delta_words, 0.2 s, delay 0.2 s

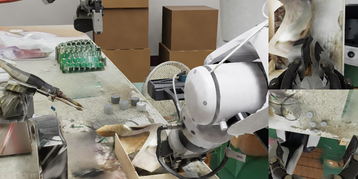R -108 160 959, 0 99 -14, -38 13 92, 121. L 76 333 624, -19 73 65, 96 0 28, 3. Camera 357, 0 30 95, 100 0 0

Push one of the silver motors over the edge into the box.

R right 0 tipaway 0 L up 27 away 2 tipaway 0 close 3
